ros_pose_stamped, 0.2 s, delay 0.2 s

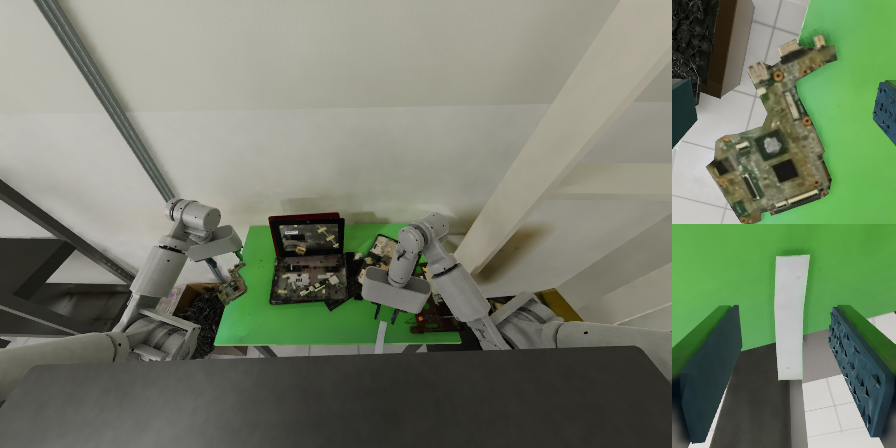R 301 -142 76, -16 5 -99, -32 -95 0, 39. L 512 385 81, 18 4 -98, 27 -96 1, 82. Base. Camera 60 0 772, 66 -1 -75, -3 -100 -1
right_pose: {position: {x: 0.3008, y: -0.1419, z: 0.0763}, orientation: {x: -0.984, y: 0.160, z: 0.082, w: 0.015}}
right_gripper: {position: 0.0393}
left_pose: {position: {x: 0.5122, y: 0.3855, z: 0.0813}, orientation: {x: -0.987, y: -0.135, z: -0.090, w: 0.006}}
left_gripper: {position: 0.0818}
base: {forward: 0.0000, left: 0.0000, turn_left: 0.000}

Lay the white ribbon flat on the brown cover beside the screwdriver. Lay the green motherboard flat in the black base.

right_pose: {position: {x: 0.2819, y: -0.1362, z: 0.0329}, orientation: {x: -0.983, y: 0.166, z: 0.084, w: 0.012}}
right_gripper: {position: 0.0399}
left_pose: {position: {x: 0.5251, y: 0.3850, z: 0.0348}, orientation: {x: -0.986, y: -0.140, z: -0.089, w: 0.008}}
left_gripper: {position: 0.0901}
base: {forward: -0.0001, left: 0.0002, turn_left: 0.000}
